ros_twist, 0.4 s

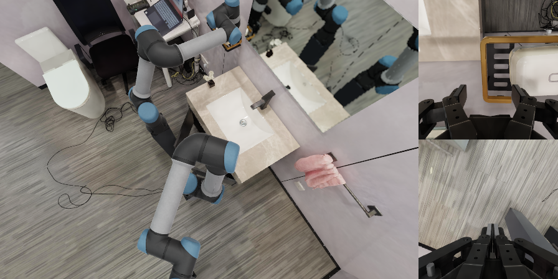R -184 -583 806, 0 0 -100, -41 91 0, 1. L 736 407 822, 21 -1 -98, 2 100 0, 60. Camera 62 -388 1848, 15 25 -96, 86 -51 0

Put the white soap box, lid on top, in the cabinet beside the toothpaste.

right_twist: {linear: {x: 0.237, y: -0.137, z: 0.117}, angular: {x: -0.21, y: 0.18, z: 0.81}}
right_gripper: {position: 0.000}
left_twist: {linear: {x: -0.009, y: 0.125, z: 0.032}, angular: {x: 0.06, y: -0.04, z: -0.94}}
left_gripper: {position: 0.037}
